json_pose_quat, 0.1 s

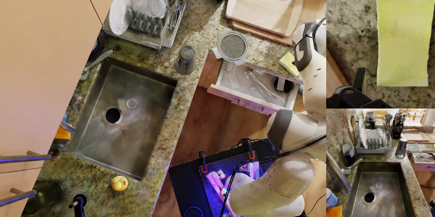R 504 -426 254, -1 1 -100, -47 88 1, 89. Camera 274 299 1387, 16 -4 -99, -28 -96 0
{"arm": {"position": [0.504, -0.426, 0.254], "rotation": [0.004, 0.244, -0.970, -0.006], "gripper": 0.089}}

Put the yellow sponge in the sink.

{"arm": {"position": [0.502, -0.430, 0.215], "rotation": [0.004, 0.245, -0.969, -0.001]}}
